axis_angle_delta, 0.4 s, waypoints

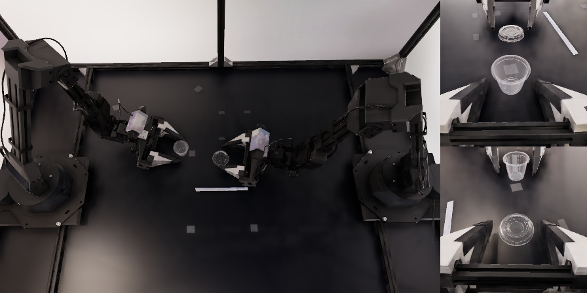R 96 -8 19, 18 91 -37, 98 -20 -1, 59. L 121 122 12, -19 -92 -35, -98 20 1, 59. Camera -246 9 881, 40 -1 -92, -2 -100 0

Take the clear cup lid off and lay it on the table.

right position: -0.1 -0.9 0.6; rotation: -0.95 -0.30 0.01 0.7; gripper: 6.0
left position: 0.3 1.0 0.9; rotation: -0.54 -0.78 -0.32 0.3; gripper: 6.0
